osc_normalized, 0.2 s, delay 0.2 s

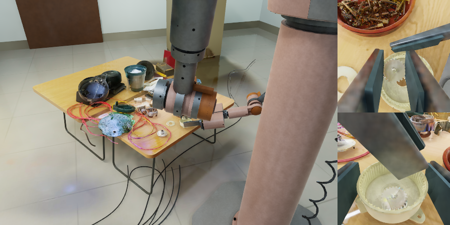R 419 -46 29, 78 56 -27, 58 -81 0, 52. L 436 -44 47, 26 -57 -78, -91 -42 1, 17. Camera -161 687 653, 58 -62 -53, -73 -69 0

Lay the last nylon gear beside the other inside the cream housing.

[0.000, 0.000, 0.000, 0.000, 0.000, 0.000, -0.20, 0.000, 0.000, 0.000, 0.000, 0.000, 0.000, 0.24]
